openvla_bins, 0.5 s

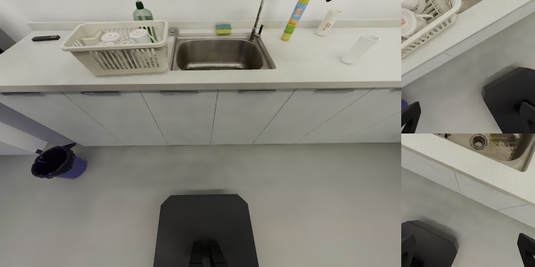R 276 -266 231, -24 0 97, 89 -39 22, 99. L -243 -321 220, 19 19 96, 87 42 -25, 100. Base. Camera 413, 0 -51 -86

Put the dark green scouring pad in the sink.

128 128 128 128 128 128 253 128 128 128 128 128 128 254 146 134 128
